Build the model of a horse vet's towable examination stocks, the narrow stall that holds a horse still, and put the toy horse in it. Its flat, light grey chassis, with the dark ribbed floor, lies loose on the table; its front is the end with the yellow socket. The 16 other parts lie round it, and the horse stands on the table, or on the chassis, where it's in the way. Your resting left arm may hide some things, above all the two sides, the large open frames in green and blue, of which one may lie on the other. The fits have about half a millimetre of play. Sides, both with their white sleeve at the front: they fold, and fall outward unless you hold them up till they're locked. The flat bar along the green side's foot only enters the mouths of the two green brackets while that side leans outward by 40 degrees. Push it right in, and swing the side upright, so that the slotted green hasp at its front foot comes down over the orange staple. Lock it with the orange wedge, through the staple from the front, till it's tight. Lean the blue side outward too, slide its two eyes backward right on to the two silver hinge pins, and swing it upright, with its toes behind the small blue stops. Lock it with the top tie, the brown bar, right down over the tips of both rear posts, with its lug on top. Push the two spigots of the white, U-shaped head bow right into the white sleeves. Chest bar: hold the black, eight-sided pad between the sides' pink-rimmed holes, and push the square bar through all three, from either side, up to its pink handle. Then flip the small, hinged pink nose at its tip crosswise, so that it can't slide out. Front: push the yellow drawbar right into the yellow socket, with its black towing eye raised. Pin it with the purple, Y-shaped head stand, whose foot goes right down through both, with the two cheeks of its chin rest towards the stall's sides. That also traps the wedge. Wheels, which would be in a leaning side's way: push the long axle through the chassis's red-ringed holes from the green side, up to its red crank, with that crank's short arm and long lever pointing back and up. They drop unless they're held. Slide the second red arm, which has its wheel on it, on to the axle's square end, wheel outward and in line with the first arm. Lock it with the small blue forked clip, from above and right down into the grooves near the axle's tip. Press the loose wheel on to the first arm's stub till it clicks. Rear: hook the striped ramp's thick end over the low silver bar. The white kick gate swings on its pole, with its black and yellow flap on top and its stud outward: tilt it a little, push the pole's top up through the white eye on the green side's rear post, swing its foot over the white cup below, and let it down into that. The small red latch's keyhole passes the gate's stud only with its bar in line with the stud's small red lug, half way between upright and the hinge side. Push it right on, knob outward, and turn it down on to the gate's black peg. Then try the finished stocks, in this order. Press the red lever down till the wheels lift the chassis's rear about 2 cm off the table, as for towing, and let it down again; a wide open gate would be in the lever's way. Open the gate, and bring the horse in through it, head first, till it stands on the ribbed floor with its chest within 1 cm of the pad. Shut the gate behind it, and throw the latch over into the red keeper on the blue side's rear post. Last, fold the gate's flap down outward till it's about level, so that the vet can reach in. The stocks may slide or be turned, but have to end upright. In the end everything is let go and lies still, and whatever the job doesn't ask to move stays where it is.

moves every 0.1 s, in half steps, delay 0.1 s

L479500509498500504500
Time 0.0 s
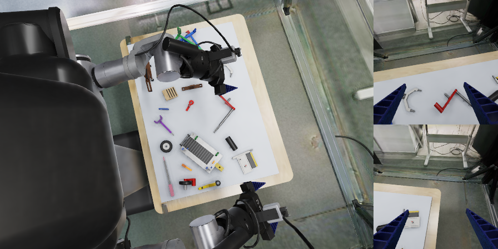C581 R567695221577556531537500407104e452661183 L542697327582557507508501400104e420662311

L459500520494500509500
L421500541489498517500e448476570
L394496554487496521500e430462586
L379498563488496525500
L376498560485496526500
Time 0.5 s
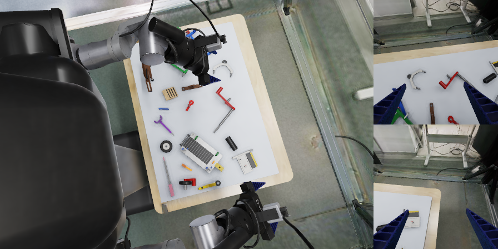C581 R567695221577556531537500407104e452661183 L524697334574568501509492401104e410657322

L373500567488496525500
L371502566488496525500
L371506566485496526500
L371510566485496526500
L373514567487496527500
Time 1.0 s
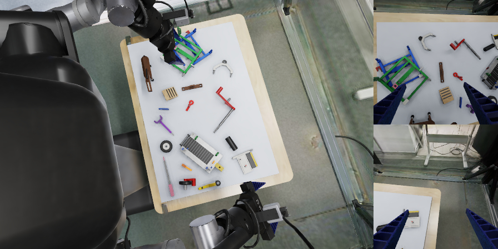C581 R567695221577556531537500407104e452661183 L492697349557582491514480403104e394643334

L374514565485496526500
L391512555486496523500
L407510548490496520500
L437506533492496514500
L458504524496496509500
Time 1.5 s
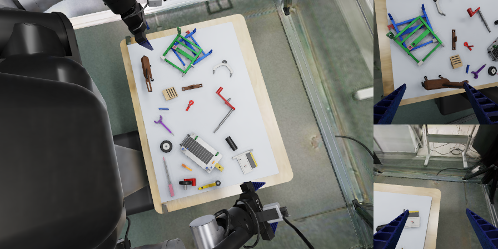C581 R567695221577556531537500407104e452661183 L465700362540590482521472406104e386632339

L481502510
L492502503
hold
hold
R478494506509502510460
